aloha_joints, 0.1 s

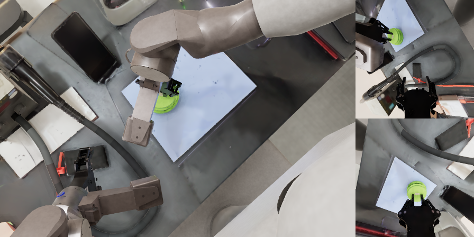R joints 46 19 -90 -71 -24 26 61, 348 -52 60, 1 1 -100, 86 51 1, 20. L joints -56 57 116 -110 14 27 -17, 297 159 113, 30 -29 -91, -79 46 -41, 69. Camera 136 79 1041, 14 -12 -98, -65 -76 0
[-0.983, 0.992, 2.021, -1.917, 0.237, 0.475, -0.296, 0.99, 0.800, 0.323, -1.579, -1.234, -0.417, 0.448, 1.063, 0.29]

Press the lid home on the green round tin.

[-0.983, 0.992, 2.021, -1.917, 0.237, 0.475, -0.296, 1.00, 0.792, 0.318, -1.581, -1.220, -0.420, 0.443, 1.054, 0.29]
